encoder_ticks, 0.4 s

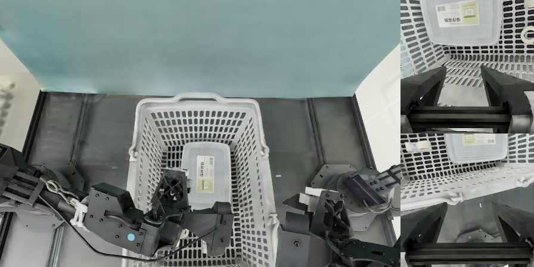R joints 37 -10 -6 -30 101 34, -104 -163 347, 36 33 -87, 93 -12 34, 51. L joints -18 11 -15 26 93 -8, -46 44 261, 41 -15 -90, -89 12 -43, 43. Camera -142 8 840, 40 -2 -92, 0 -100 2
2464,1937,1985,1708,3193,2434,51,1841,2176,1879,2348,3101,1955,43

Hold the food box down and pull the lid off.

2505,1883,2046,1665,3173,2324,51,1810,2309,1812,2431,3129,1875,42
